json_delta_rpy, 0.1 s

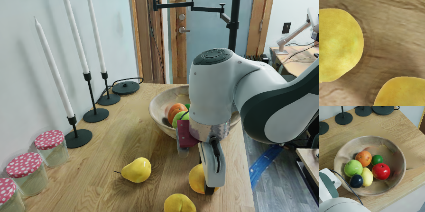R 496 9 42, 0 -5 -100, 14 -99 5, 73. Camera 526 432 510, 15 -85 -51, -99 -14 -7

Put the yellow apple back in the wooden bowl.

{"arm": {"position": {"x": -0.3, "y": 0.6, "z": 6.9}, "grip": 0.85}}
